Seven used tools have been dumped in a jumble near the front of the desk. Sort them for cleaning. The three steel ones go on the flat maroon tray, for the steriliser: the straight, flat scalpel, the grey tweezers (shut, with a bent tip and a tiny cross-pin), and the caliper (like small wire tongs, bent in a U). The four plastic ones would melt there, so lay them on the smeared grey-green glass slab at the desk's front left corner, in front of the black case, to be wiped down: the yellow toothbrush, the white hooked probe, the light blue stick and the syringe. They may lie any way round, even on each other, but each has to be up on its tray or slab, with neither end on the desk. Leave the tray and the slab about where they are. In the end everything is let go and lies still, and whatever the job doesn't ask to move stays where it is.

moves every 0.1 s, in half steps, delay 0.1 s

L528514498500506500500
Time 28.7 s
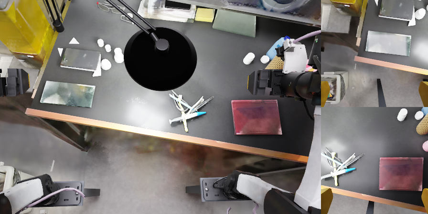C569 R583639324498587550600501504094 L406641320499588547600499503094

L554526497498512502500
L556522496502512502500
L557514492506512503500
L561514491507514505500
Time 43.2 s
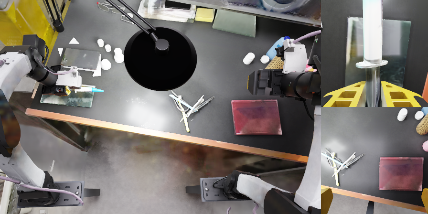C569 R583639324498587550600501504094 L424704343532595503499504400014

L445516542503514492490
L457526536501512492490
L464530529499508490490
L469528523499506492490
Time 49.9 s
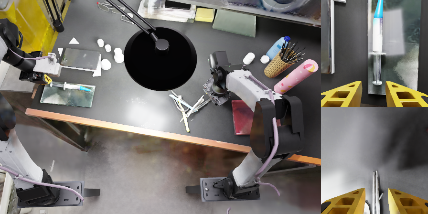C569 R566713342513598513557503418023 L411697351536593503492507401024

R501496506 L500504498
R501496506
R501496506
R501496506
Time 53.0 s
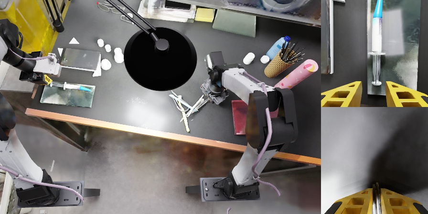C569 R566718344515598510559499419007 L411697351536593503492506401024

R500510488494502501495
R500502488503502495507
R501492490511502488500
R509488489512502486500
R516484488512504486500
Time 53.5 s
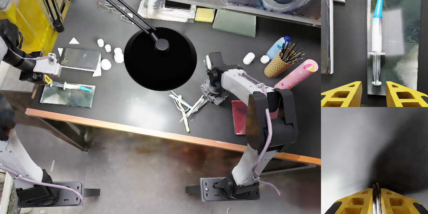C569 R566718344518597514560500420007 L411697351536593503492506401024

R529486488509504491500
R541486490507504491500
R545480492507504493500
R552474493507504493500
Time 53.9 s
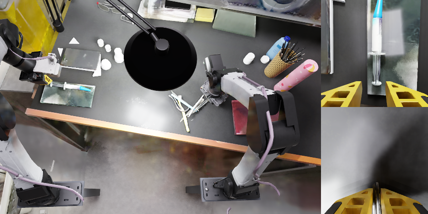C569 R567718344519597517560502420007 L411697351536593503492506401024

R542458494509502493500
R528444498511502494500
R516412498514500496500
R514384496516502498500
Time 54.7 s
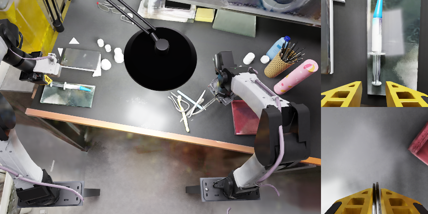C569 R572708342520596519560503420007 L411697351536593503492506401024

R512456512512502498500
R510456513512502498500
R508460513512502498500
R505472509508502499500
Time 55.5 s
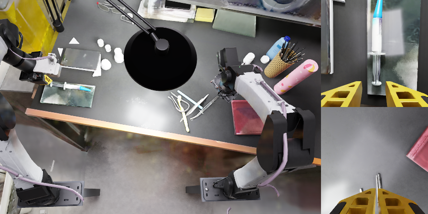C569 R573702344522595524559507420001 L411697351536593503492506401024

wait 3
R482514488493496509521
R466526474486490516521
R455536466481486523511
R448544463477484525500
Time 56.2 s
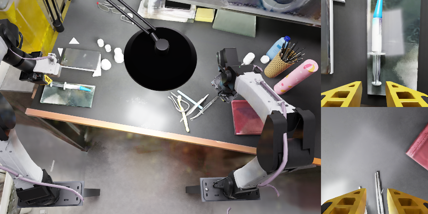C569 R571703343518596522560507420021 L411697351536593503492506401024

R450548460477486523500
R461544465480488519500
R463548465480488517500
R464552461478488515500
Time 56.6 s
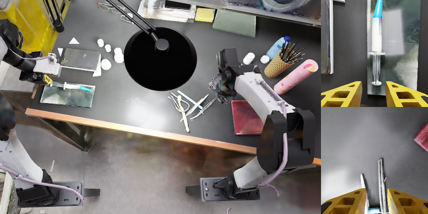C569 R568704342510598520562509422021 L411697351536593503492506401024

R466554458476490513500
R466552458476490513500
R468550460478490513500
R468548462480490513500
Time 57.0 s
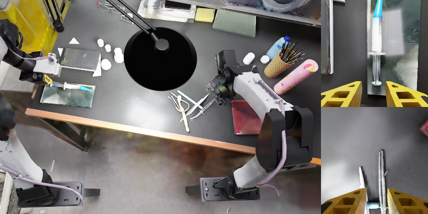C569 R565706340505599515564509424021 L411697351536593503492506401024

R468548460480490513500
R470548462479492511500
R475544465481492509500
R479540467483494506500
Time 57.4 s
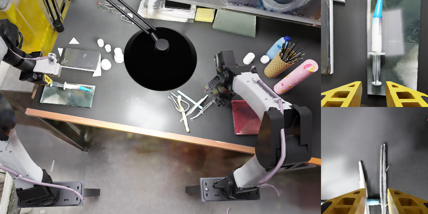C569 R563708338502599513566509425021 L411697351536593503492506401024

R481538468485494506500
R482536470485494506500
R484536470485494506500
R487530476488496504500
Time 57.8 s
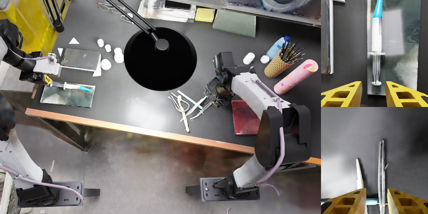C569 R562710336500600509567507426021 L411697351536593503492506401024

R490518485492498503500
R495506495
hold
hold
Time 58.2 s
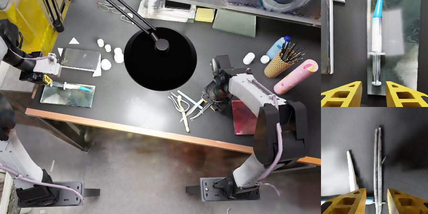C569 R561712334499600506567505426021 L411697351536593503492506401024

hold
R495502497
R491506491500498498500
R490514489496498499500
R495520493494500499500
R500524498494502499500
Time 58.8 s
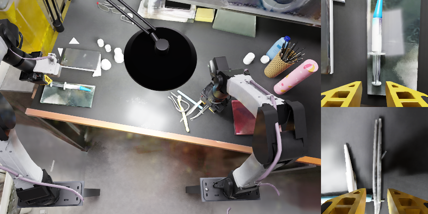C569 R560714333499600503569503428021 L411697351536593503492506401024

R500524500494502499500
R501522504494502499500
R499522506
R499518508
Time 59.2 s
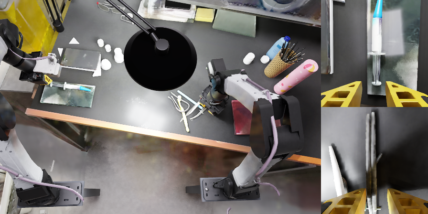C569 R560718332500600499569499427021 L411697351536593503492506401024

R501516508
R499512508
R499512508
R499512508
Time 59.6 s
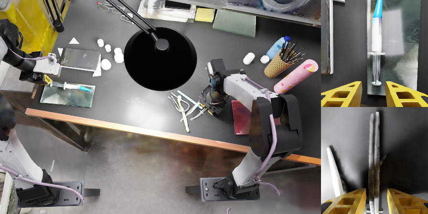C569 R560718331500600498569499427021 L411697351536593503492506401024

R499512508
R499512508500502498495
R499512508500502498495
R501512506500502498494
R503512506498504498494
R505512503498504498495
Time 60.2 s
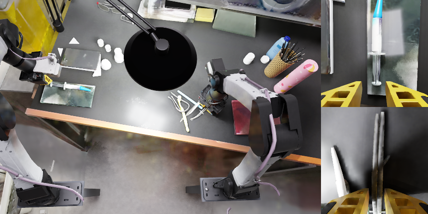C569 R559718332499600499569500428014 L411697351536593503492506401024

R505512503498502498495
R504512501498502498495
R504512501498504498495
R504512501498504498507
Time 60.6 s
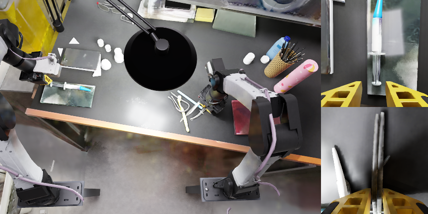C569 R559718332499600499569500428011 L411697351536593503492506401024

R505498503504504497500
R505484505508504499500
R505466505512504500500
R505448505514502500500
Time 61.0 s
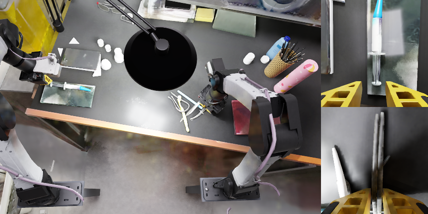C569 R559718332499600499569500428011 L411697351536593503492506401024

R508414503518502501500
R510384501520504501500
R509404507520502501500
R505434522520502501500
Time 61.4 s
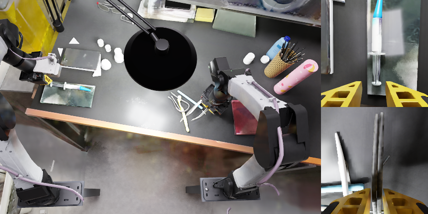C569 R560709329499600501569502428011 L411697351536593503492506401024

R503460524514502500500
R505466522512502500500
R505466522512502500500
R505466522512502500500
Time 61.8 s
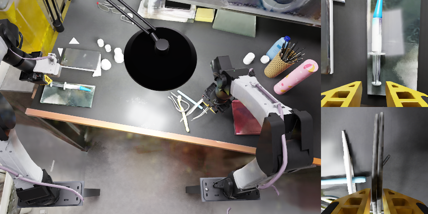C569 R560707330498600504569504428011 L411697351536593503492506401024

R504470518512502500500
R506476513508502499500
R505488507
R505496503
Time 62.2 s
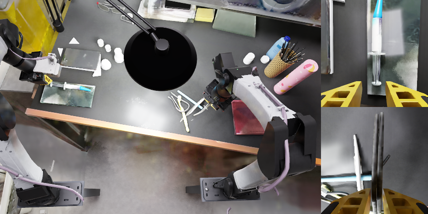C569 R560703332497600508569508428011 L411697351536593503492506401024

R504502499
hold
hold
hold
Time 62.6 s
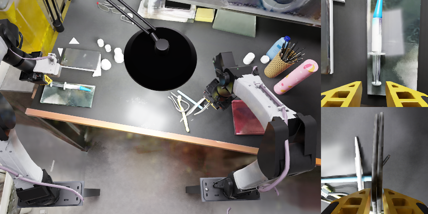C569 R560703332498600509569508428011 L411697351536593503492506401024

hold
hold
R530502500500510500500
R561504500498518500500
R563506499498518500500
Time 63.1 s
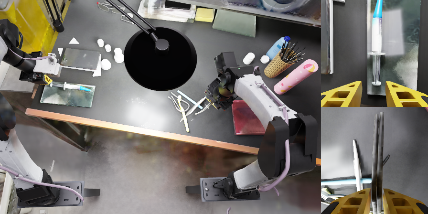C569 R563703333499600509566508425011 L411697351536593503492506401024

R564506497498524500500
R568508495498532500500
R550508493496524501500
R552510493496526503500
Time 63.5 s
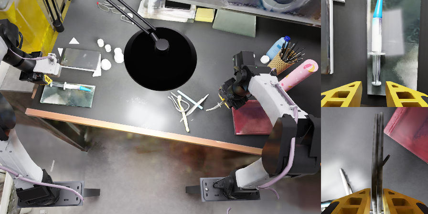C569 R575703334500600509553507416011 L411697351536593503492506401024

R560512496496528503500
R566512497496530503500
R568514499496532503500
R569516505494534503500
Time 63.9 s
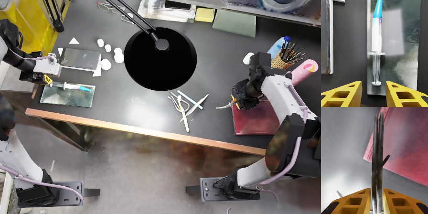C569 R587702333502600509539507408011 L411697351536593503492506401024

R561518504494530503500
R563520503495530505500
R569520503495532505500
R563520503495528505500
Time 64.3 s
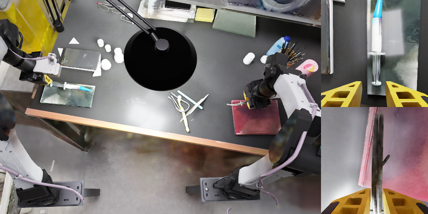C569 R599703334503600508522507403011 L411697351536593503492506401024

R549534501493520505500
R535542501491512505500
R530548500489508506500
R524544501491506505500
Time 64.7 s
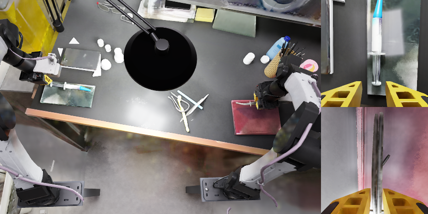C569 R608706333503600505510504401011 L411697351536593503492506401024

R521536503493504505500
R513528504497502505500
R507526505497500505500
R499530504497498505500
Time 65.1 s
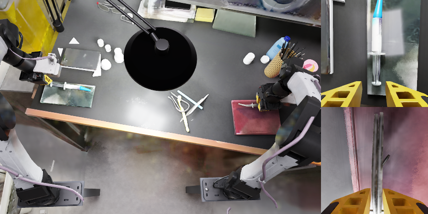C569 R612710333501600501506501400011 L411697351536593503492506401024

R497532506495496505500
R497534506495496505500
R497532506497496505500
R497530505
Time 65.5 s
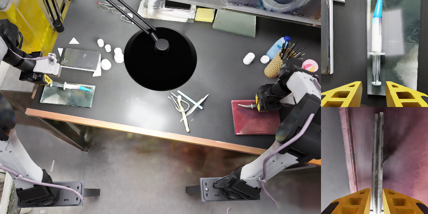C569 R612712333500600499506499400011 L411697351536593503492506401024

R497526505
R494528501497498505500
R494528499495498505500
R494528499495498505500
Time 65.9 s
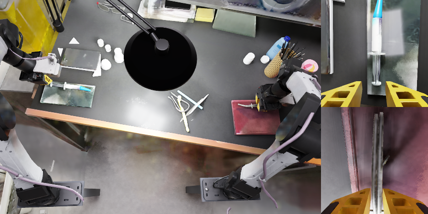C569 R612713333500600500506500400011 L411697351536593503492506401024

R494524501497498505500
R496520501
R494520501496498503514
R494520501496498503508
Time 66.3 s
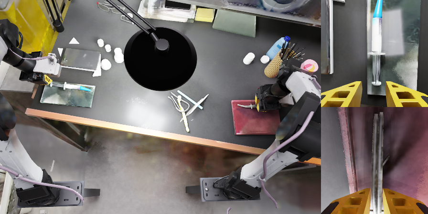C569 R612714333500600499506499400017 L411697351536593503492506401024

R496516503
R496510503
R497504505
R497500505
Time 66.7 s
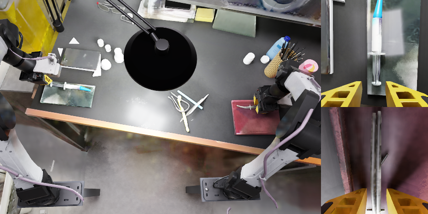C569 R612716333499600497506498400020 L411697351536593503492506401024

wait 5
R498484500506498499500 L490488475500484502500
R498466500512498496500 L479476450499470504500
R498466500512498496500 L478466455501470504500
R492444497512500496500 L473446467507464507500
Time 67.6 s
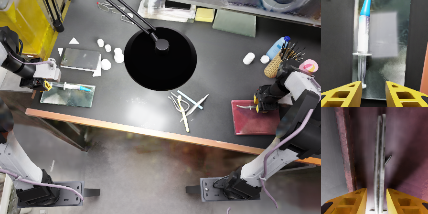C569 R613714334501600500507500400020 L409699343537593501501500400024

R485432492512500496500 L475448467507456509500
R456436490517492490500 L476454457501450510500
R430444490522484483500 L474456457499446510500
R437468483514486486500 L480464474501458508500
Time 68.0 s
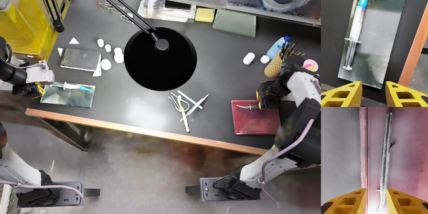C569 R607705336505599511513510401020 L406694337533594509522501402024

R438486478510488483500 L478466473501460508500
R438500474511490480500 L477466467501460508500
R435502471511490480500 L477464465501460508500
R436496473515490480500 L475460465503460508500
